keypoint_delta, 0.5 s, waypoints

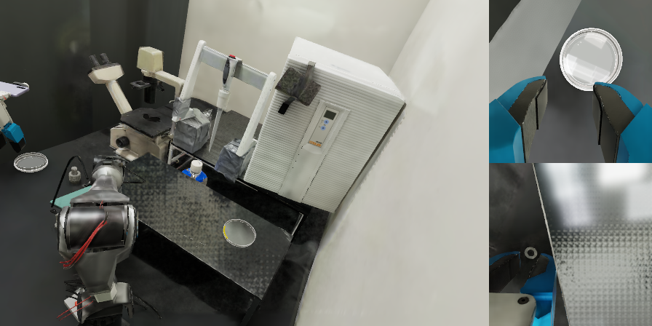R -185 753 509, 2 100 2, 62 -2 78, 26. L -636 685 813, -1 95 30, 100 1 -1, 44. Camera 782, 15 54 83, 96 -27 0

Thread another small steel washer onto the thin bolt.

R500502500496500495502501502 L500500500495500500504500500
